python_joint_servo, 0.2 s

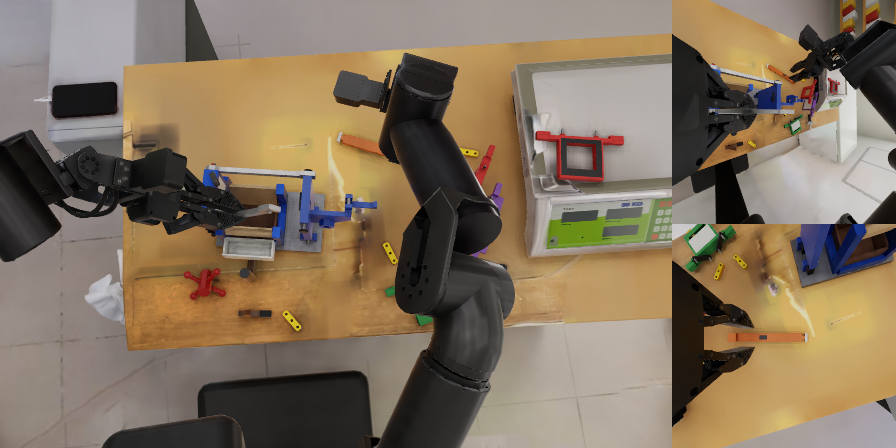R joints 58 -155 -27 -64 -67 29 58, 576 -328 57, -1 -1 -100, 93 -36 0, 36. L joints -115 40 -96 -105 76 41 -45, 420 -40 234, -9 -68 -73, -99 12 1, 8. Camera 206 -187 1113, 21 -1 -98, -6 -100 0
right.servo_j([1.012, -2.706, -0.475, -1.119, -1.170, 0.499, 1.020])
right.gripper.move(0.036)
left.servo_j([-2.012, 0.705, -1.671, -1.841, 1.324, 0.712, -0.778])
left.gripper.move(0.008)

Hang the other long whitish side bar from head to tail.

right.gripper.move(0.035)
left.servo_j([-2.093, 0.557, -1.699, -1.789, 1.310, 0.850, -0.786])
left.gripper.move(0.000)
